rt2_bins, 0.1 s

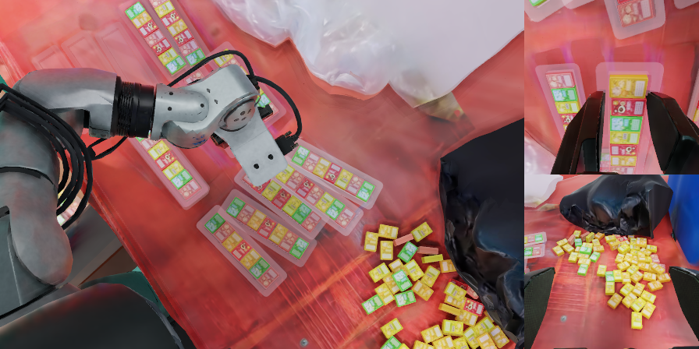R 166 -139 171, 93 18 -32, 19 -98 2, 82. L 244 223 54, -1 0 -100, -100 -6 1, 29. Camera 165 7 933, 10 17 -98, 87 -50 0

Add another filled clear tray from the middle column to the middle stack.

0 128 128 128 128 128 128 0 128 128 128 128 128 128 255
